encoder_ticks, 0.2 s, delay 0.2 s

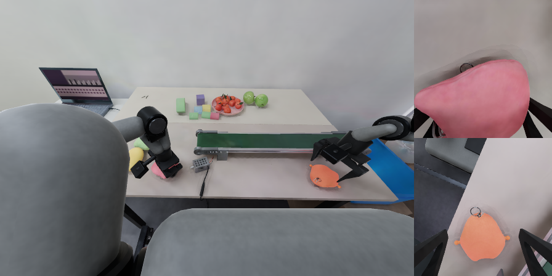R joints -63 94 -76 -109 -2 -24 -64, 328 -339 99, -13 20 -97, 90 42 -3, 89. L joints -31 62 -45 -129 -123 -84 -9, 384 215 19, 9 7 -99, 74 66 12, 85. Torso joints 520. Base. Camera 64 59 515, 70 0 -72, 0 -100 0
1335,3112,1187,811,2029,1780,1319,89,1691,2756,1537,583,651,1093,1946,85,520,0,0,2048

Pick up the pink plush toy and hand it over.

1332,3046,1223,826,2249,1871,1208,90,1642,2766,1494,594,692,1117,1930,77,520,0,0,2048
